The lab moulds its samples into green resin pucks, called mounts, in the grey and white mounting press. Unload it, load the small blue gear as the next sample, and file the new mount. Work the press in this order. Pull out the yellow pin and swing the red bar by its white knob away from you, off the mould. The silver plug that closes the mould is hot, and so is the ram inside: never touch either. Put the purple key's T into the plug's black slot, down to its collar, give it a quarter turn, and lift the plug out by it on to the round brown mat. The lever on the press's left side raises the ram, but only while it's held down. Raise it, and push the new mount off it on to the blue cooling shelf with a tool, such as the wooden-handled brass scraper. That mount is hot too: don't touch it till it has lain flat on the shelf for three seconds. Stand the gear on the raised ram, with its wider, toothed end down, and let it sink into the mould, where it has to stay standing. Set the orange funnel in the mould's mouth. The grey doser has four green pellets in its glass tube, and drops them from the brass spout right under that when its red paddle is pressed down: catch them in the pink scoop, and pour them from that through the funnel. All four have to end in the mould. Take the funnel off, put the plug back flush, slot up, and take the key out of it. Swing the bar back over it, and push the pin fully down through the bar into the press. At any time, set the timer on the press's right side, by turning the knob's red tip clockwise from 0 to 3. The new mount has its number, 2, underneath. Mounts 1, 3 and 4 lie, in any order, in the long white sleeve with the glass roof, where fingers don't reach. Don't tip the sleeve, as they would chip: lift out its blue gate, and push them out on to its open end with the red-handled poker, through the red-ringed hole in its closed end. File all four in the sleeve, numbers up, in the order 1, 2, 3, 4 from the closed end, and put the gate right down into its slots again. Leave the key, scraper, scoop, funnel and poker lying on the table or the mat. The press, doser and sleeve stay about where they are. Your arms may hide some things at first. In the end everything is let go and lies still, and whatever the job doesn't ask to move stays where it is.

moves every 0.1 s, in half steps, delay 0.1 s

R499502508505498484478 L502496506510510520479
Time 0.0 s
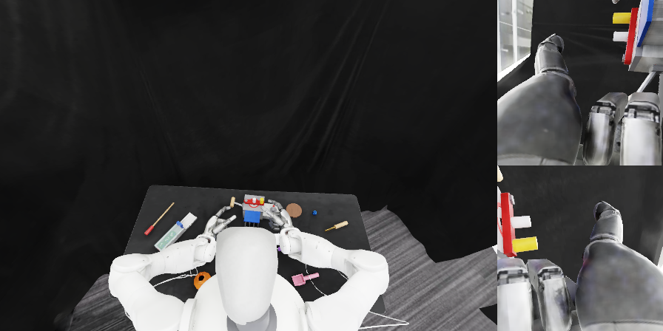C551 R522765405417484553469434432096e603721317 L484774399590487541475562575097e399726317

R498504517509498466478 L501492512520520540479
R497504530513498447474 L497486520529524551481
R495506536516496435484 L500486520532528559490e493458518
R495504539518494431478e473452543 L500484520533530560486e496456518
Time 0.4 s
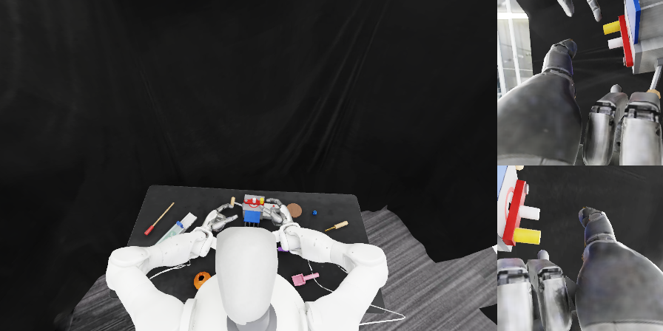C551 R521766410415511551450456426056e600714323 L485772402596515523473536589065e399718322

R495506539517494429486e465446547 L499486521533528560492
R496506538517496429489 L501484522533530560487
R495504539519496430500 L501482522532530559491
R494500522511498462500 L501484522533530560487
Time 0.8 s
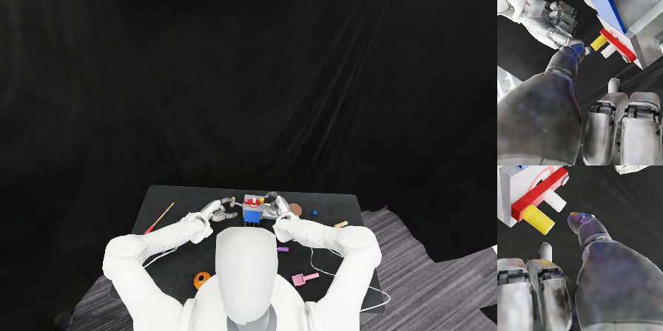C551 R521769419429548552439497421035e593704332 L485769406584553511486502599045e400706327

R496498505504498492500 L503484520533530560491
R500500500 L503484520533530560500
L503484520533530560500
Re508510494 L501490512518516534500
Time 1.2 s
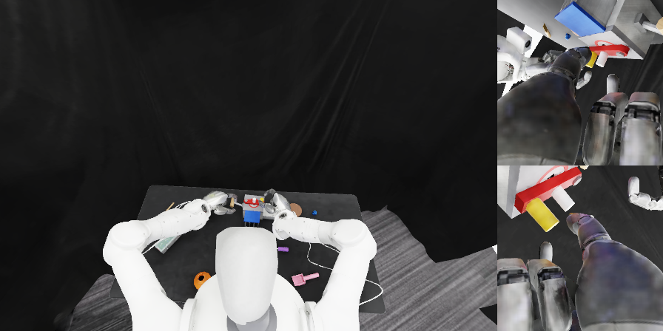C551 R520769419431550552440501420035e589700335 L486767410555583512514477596035e404695332

Re508510494 L501494504503502508500
hold
hold
hold
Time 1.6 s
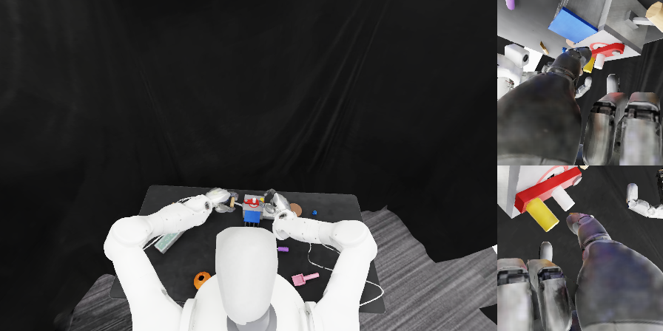C551 R520769419431550552440500420035e590701334 L486766410552585513516476596035e406692333

hold
hold
hold
hold
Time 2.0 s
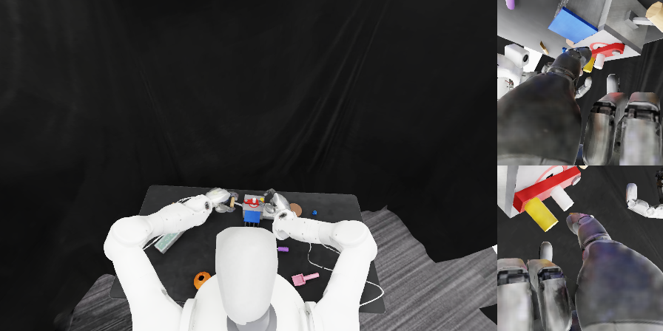C551 R520768419431549553440501420035e590702335 L486766410552585513516476596035e406691333

R498518504
R493534508
R491532504
R492522503
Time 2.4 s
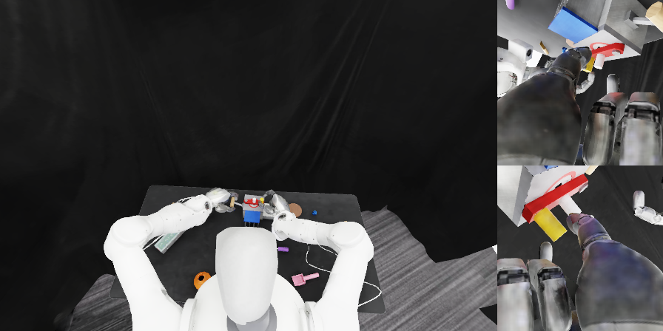C551 R519773420431550553440501420035e588705335 L486766410552585513516476596035e406691333

R497514502
R497510502
R498504501500502500473e507518492
R499500498500500500473e510516490
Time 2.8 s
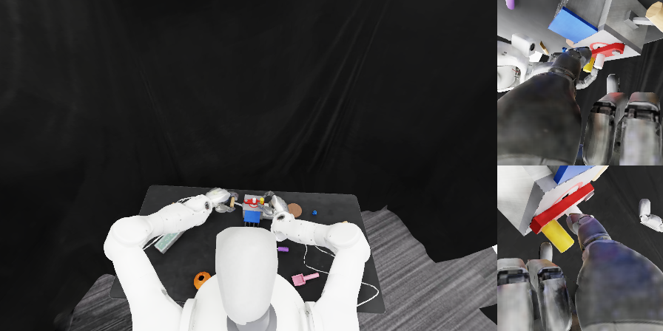C551 R519775421431550553440501420025e587707335 L486766410552585513516476596035e406691333

R502500499499500498494
R502500499500500500494
R503502500500500500494
hold
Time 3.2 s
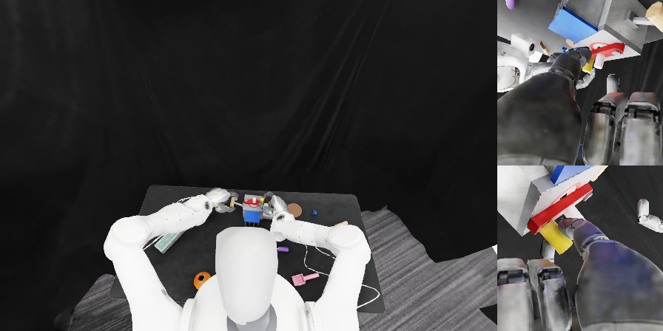C551 R518775421431550553440501420016e588709334 L486766410552585513516476596035e406692333

hold
hold
R500478500 L539504518490496500500
R501454502 L575508536478490501500
R500442503 L588510536477490503500
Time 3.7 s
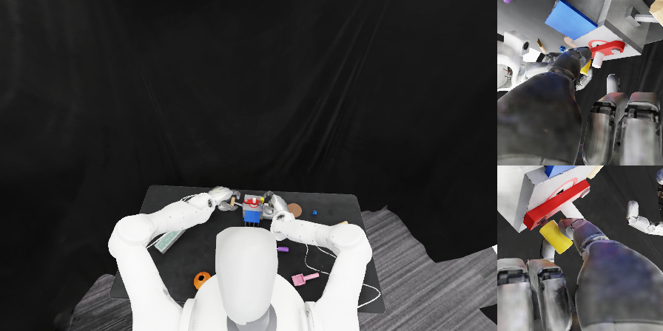C551 R518772421431550552440501420016e589706334 L491766413551585509513482597035e411692336

R500440503 L582510535480490503500
R526470488493492478490e526452488 L573508530481492502500
R552500473484484457490e529436485 L565506526483492501500
R569520468480480445490 L537504515491496502500
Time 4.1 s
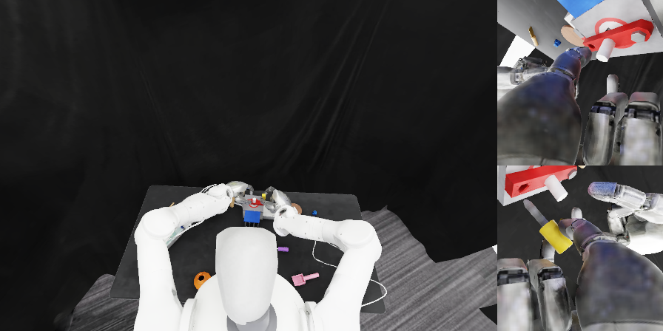C551 R522764419435560547444504417016e593696333 L507768421550587500505497600035e426695343

R571532464480476437490 L511502502
R574542461479474436490
R572544463478474439490
R572550463478474439490
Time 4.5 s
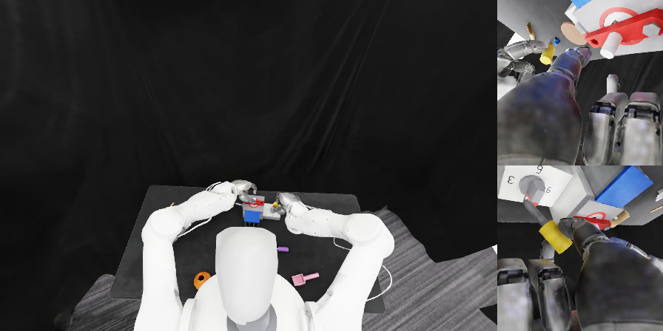C551 R539774409469592522467511406016e591681332 L510769422549587498505500600035e430696344

R571556461479474436490e441454522
R571562461479474436490e425466530
R569566462480474437490
R560568467482478446490
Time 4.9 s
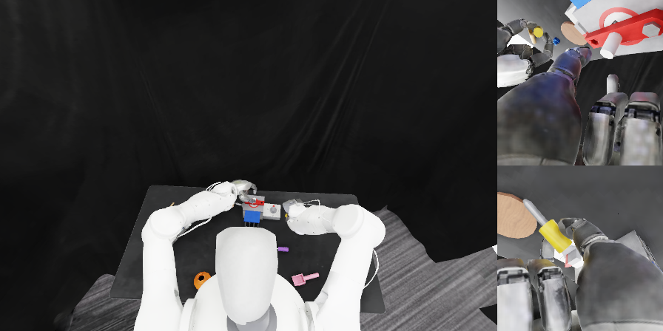C551 R554786402508600506488507401016e582675336 L510769422549587498505499600035e430696344

R549568472483482455490
R525552486492490476490
R503536498e465520514
R500522500e470510510
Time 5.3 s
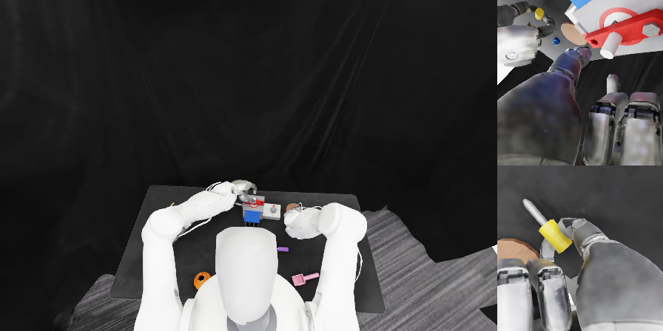C551 R562799397532595499499500400016e573680341 L510769422549587498505499600035e430696344

R497512500
R498506501500500500519
R498502501500500500519
R498500501500500500514
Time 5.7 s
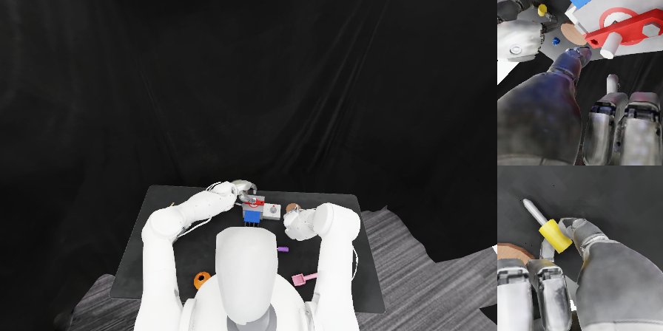C551 R562800397532595499499500400028e569681342 L510769422549587498505499600035e430696344

Re487496503
Re487494503
hold
hold
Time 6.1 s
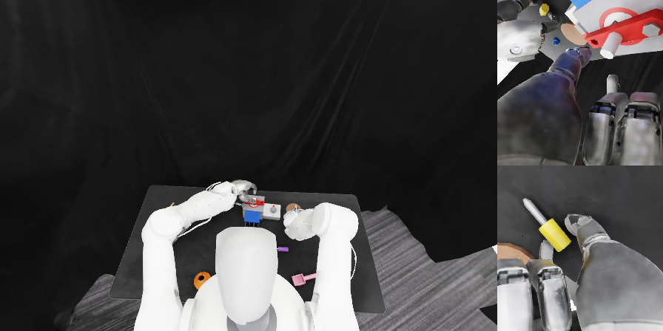C551 R562800397532595499499500400030e568681342 L510769422549587498505499600035e430696344

hold
hold
hold
hold
hold
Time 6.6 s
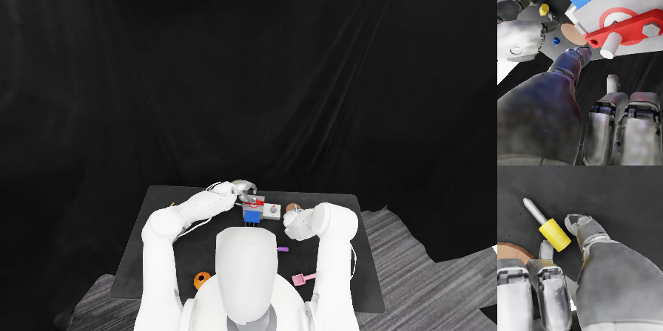C551 R562800397532595499499500400030e568680342 L510769422549587498505499600035e431697344

R498466501 L504518502
R497434502501500502500 L507538502499500498500
R500456503 L507536500
R500490500e484488499 L504526499
Re480494503 L504516499
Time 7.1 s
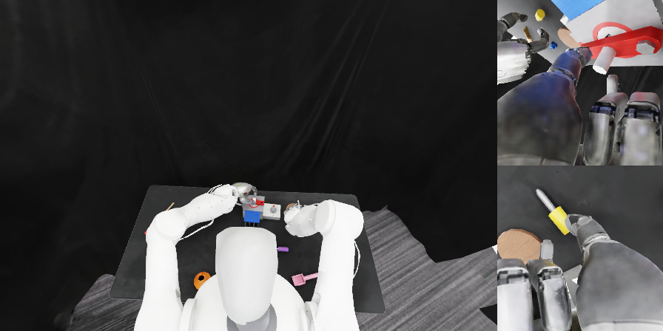C551 R561792398532595500499500400030e569674340 L510775422550587498505500600035e433700344

L502510499
L501504502500498500483
L501502502500498500483
L500500500500500500495
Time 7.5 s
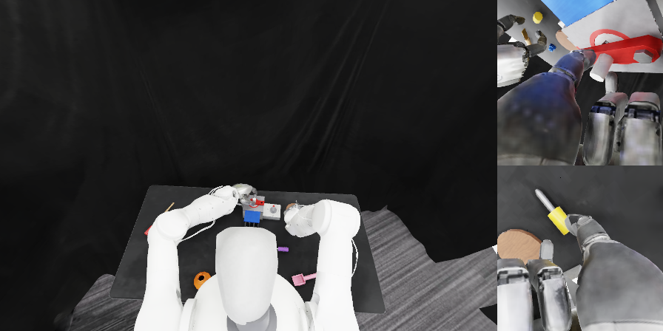C551 R561792398532595500499500400030e567673340 L511777422550587498504500600020e434702344

hold
hold
hold
hold
L500500513500494500500
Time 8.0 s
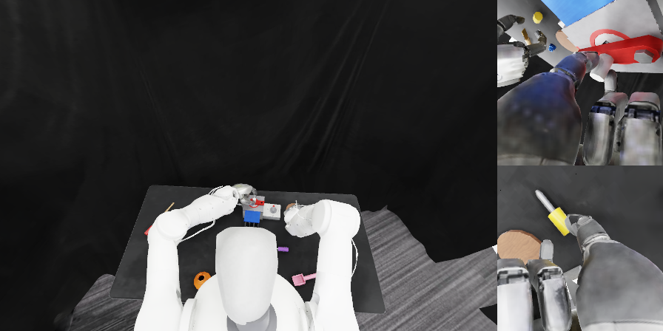C551 R561792397532595500499500400030e566673340 L511777422550587498504500600016e434702344

L499500526500488500500
L495500529500488500500
L490500530500488500500
L485502527500486500500
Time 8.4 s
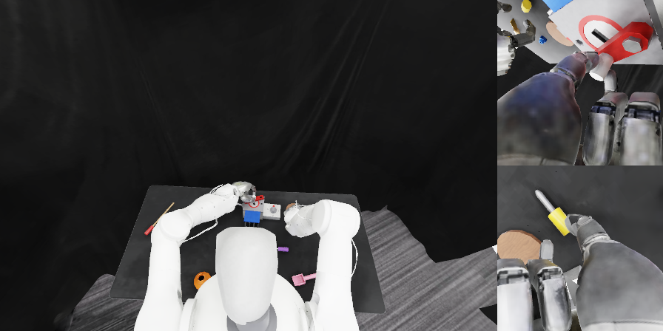C551 R561792397532595500499500400030e566673340 L510776428550587502496500600017e436703344

Re486496501 L481502525500486500500
Re486496501 L479500521500488500500
L476500518500488500500
L474500512500488500500
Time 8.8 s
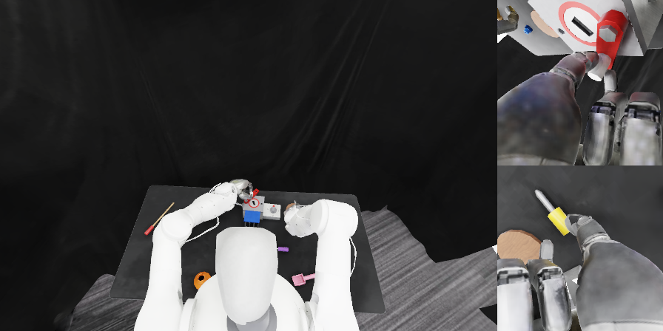C551 R561792398532595500499500400030e565673340 L505777432549587507486500599017e437704344

L474500509500488500500
L478500507500490500500
L478498504500492500500
L488498501502496499515
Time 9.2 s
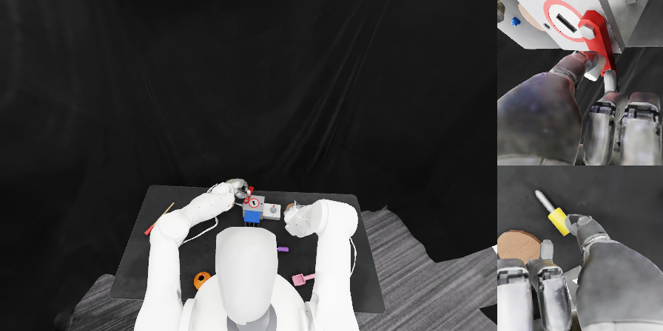C551 R561792397532595500499500400030e565673340 L501777434549587510480500598017e435704344

L497500500502498499515
L500502500500500500508
hold
hold
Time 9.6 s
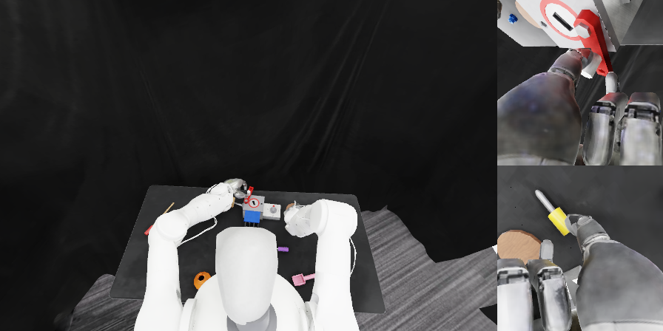C551 R561792397532595500499500400030e565673340 L500777434549587511478500598030e433702344

hold
L496468498
L490436497
L490454503
L497490502
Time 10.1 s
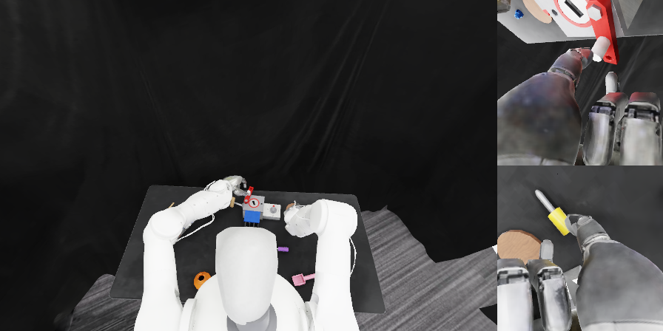C551 R561792397532595500499500400030e565673340 L499768434549587511478500598030e430699344

hold
hold
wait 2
L519488465500508503500
L537478434500516503500
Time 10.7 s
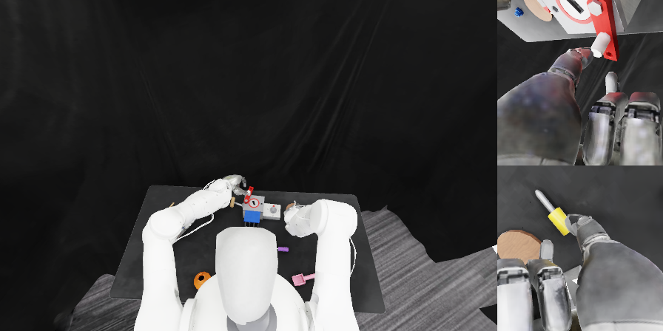C551 R561792397532595500499500400030e565673340 L500769432549587510480500598030e430698343

L548484418501522504500
L555498408502524506500
L558510401501524504500
L559518400501526504500
